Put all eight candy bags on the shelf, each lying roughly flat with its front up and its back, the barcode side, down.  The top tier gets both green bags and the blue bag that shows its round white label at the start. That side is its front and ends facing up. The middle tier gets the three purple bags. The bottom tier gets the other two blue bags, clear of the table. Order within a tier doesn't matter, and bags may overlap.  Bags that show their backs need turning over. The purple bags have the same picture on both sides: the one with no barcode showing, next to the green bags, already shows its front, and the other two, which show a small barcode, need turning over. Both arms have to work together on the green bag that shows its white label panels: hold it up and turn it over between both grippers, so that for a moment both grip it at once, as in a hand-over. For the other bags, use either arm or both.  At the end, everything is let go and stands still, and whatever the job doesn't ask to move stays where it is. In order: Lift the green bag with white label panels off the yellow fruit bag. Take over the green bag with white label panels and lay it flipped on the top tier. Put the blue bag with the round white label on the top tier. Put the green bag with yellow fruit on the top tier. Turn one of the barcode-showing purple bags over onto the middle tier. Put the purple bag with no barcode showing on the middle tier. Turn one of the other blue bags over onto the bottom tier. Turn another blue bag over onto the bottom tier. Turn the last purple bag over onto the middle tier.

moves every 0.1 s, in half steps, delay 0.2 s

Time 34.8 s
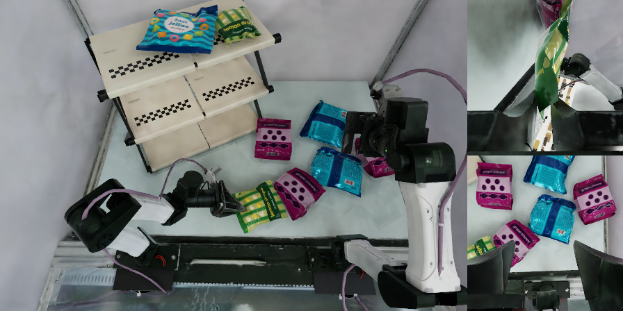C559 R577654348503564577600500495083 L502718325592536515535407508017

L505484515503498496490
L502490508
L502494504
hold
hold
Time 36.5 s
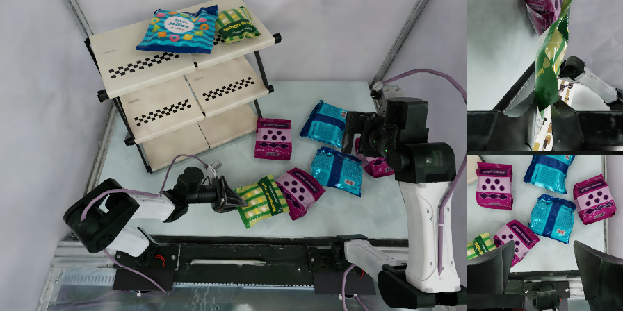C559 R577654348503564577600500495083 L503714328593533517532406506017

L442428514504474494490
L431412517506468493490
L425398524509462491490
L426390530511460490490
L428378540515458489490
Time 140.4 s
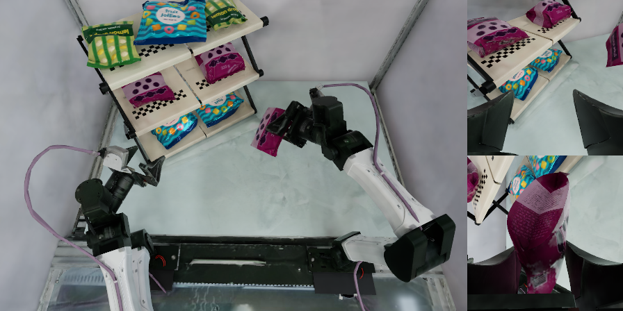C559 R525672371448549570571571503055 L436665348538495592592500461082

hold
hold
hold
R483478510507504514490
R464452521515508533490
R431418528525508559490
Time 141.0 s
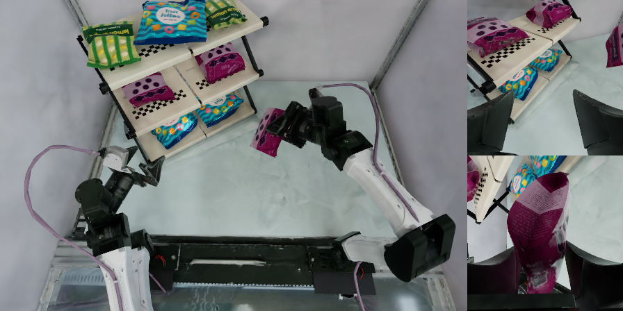C559 R525672370447549569570571503055 L436665348538495592592500461082

R407390533534508581490
R388370530536506600490
R378356531538502615490
R374378552530504605490
R380408570522504594490
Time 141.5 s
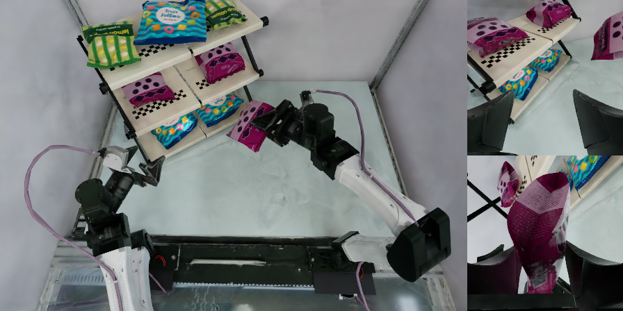C559 R510664371435524572543590510055 L436665348538495592592500461082

R391436602512514572490
R401442624508520556490
R410418646512528545490
R418404655514532540490
R423406656514532535490
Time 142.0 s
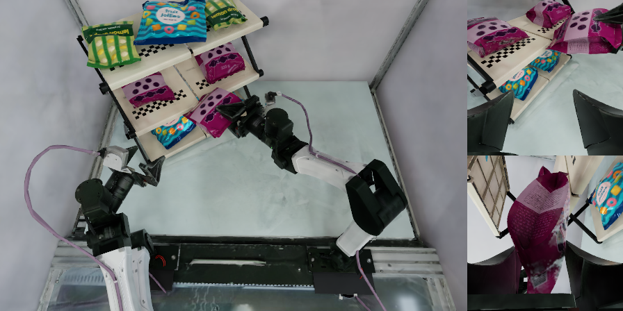C559 R483665386430500572509599509055 L436665348538495592592500461082

R423422651510530531490
R432448632502526523490
R439472610497522517490
R461498576488518508490
R474516552484514503490
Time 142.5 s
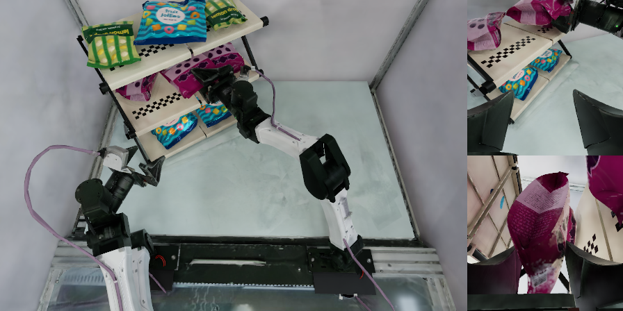C559 R464655414441486579496599514055 L436665348538495592592500461082

R490524527484510499490
R498524514486508498490
R502520508488506499490
R503520505489506496490
R502530504480506490514
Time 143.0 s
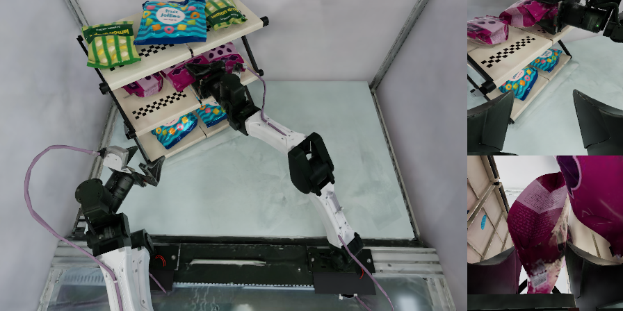C559 R459660422444494583498600506055 L436665348538495592592500461082

R504536503472506482511
R508532498460506477521
R513536494452506468510
R508526498459506473513
R503520505469506481506
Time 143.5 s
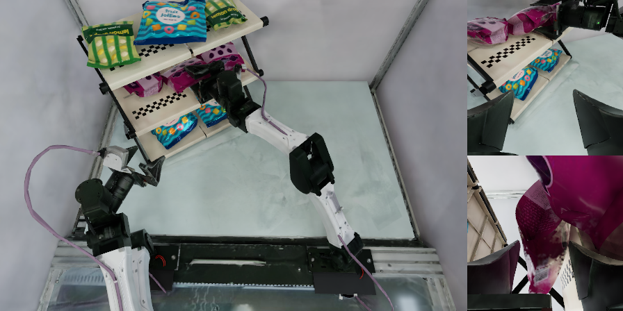C559 R459664421444510582506600492072 L436665348538495592592500461082

R500536509479506488500
R500550509483506488500
R501554506486506489500
R502544508489506492500
R502532508493506494500
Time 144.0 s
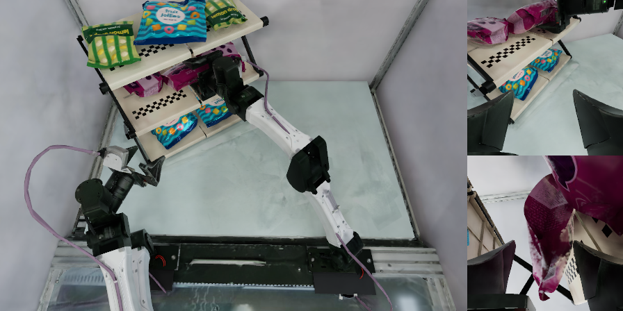C559 R460662421446523581512597480082 L436665348538495592592500461082

R502522508496506495500
R502516508498506496500
R503512507
R505506506
R504506505
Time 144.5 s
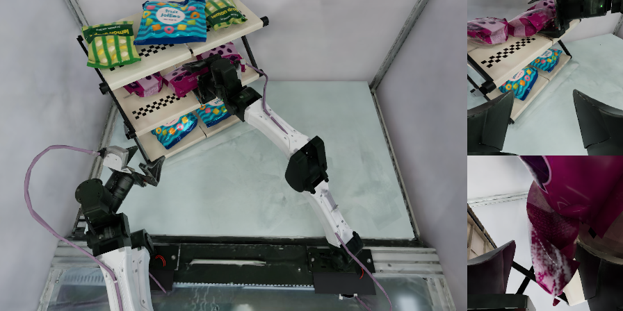C559 R459666421447527580515596477082 L436665348538495592592500461082

R504506505
R504506505
R502506504
R501504502
R501506502
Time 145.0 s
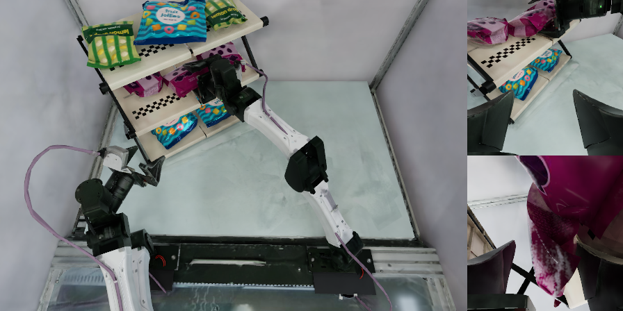C559 R460666422448527581515596477082 L436665348538495592592500461082

R501504502
R501504502
R501504502
R501504502
R500504500
R500504500
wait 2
R503496496501500502500
R506490493504500505500
R517488474504500505500
R532474454504500505500
R550480428500500500500
R558482411496500497500
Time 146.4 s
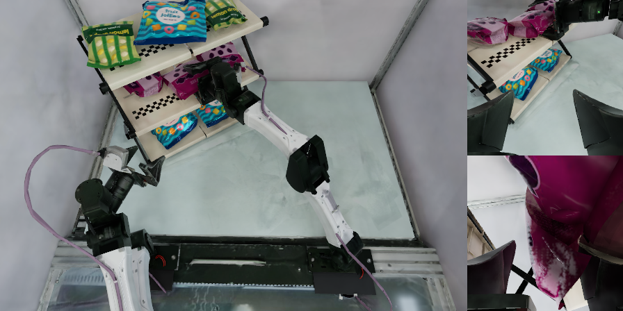C559 R460667421448525582513597479081 L436665348538495592592500461082

R563484400499500487500
R563486393499498478500
R565482385506494466500
R572478380514490458500
R577480377525484444500
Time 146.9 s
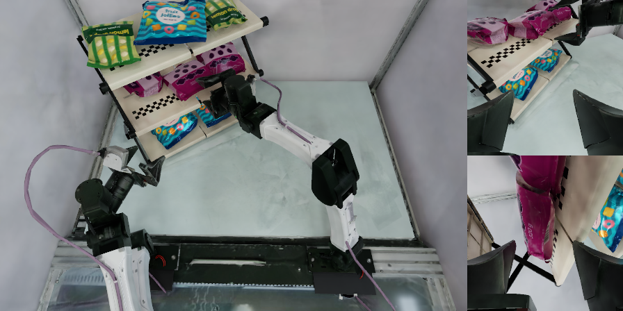C559 R471668406450529582517596476081 L436665348538495592592500461082

R580486378535480433500
R569494397544476424500
R558506411548472418500
R540512439543474422500
R527518459539476428500
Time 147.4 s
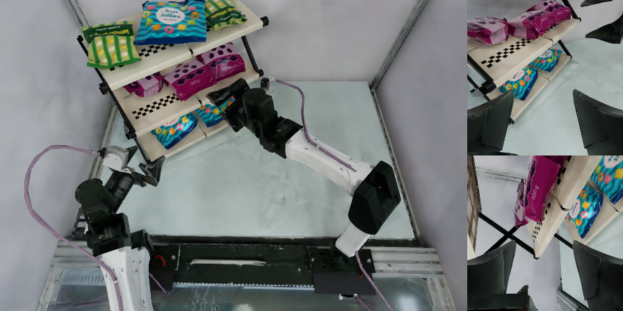C559 R484659386450526583543590497081 L436665348538495592592500461082

R516520473525482446500
R511522477513488461500
R510520480505492473500
R510518480500494482500
R510516480499496485500
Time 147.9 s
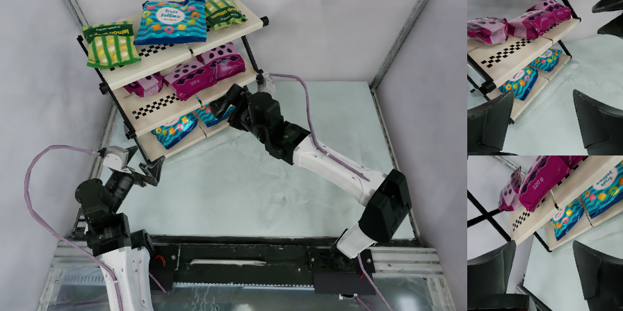C559 R486658381448524582565573520081 L436665348538495592592500461082

R509516481498496486500
R509516481499496487500
R509516481497496488500
R509514482498496490500
R507512488497498493500
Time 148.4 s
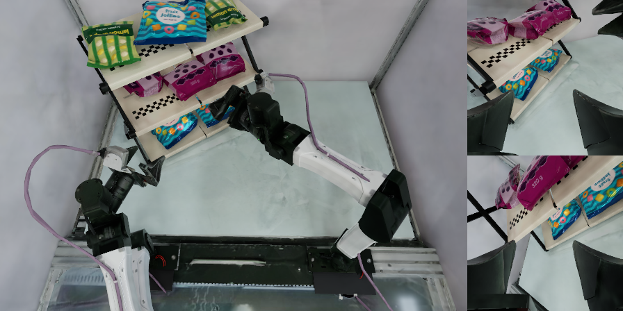C559 R486659380448524582567571522081 L436665348538495592592500461082

R506512493497498495500
R501510497
R500508500
hold
hold
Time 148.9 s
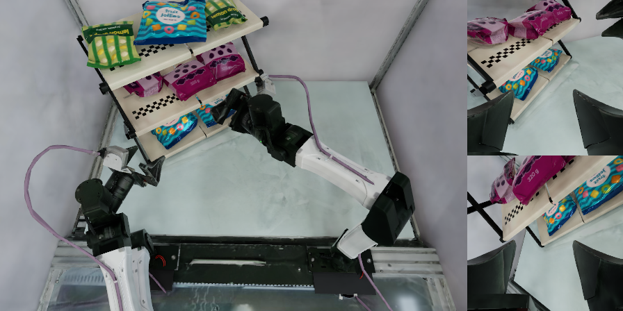C559 R488660378448527581570568522081 L436665348538495592592500461082

hold
hold
hold
hold
hold
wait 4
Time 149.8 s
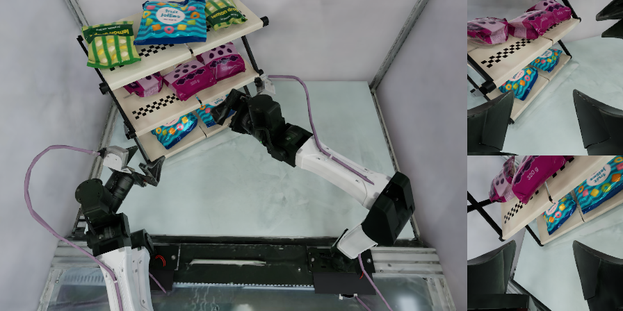C559 R488660378448528581570568522081 L436665348538495592592500461082

hold
hold
hold
hold
hold
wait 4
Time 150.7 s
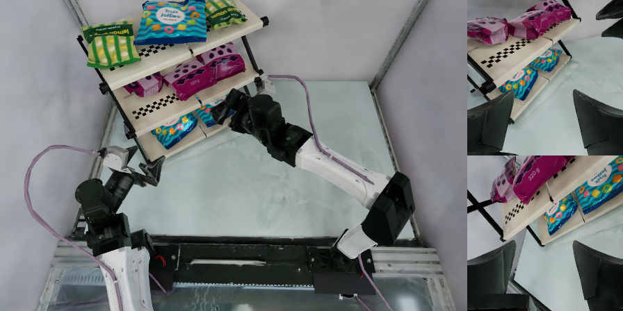C559 R487660378448527581570568522081 L436665348538495592592500461082

done
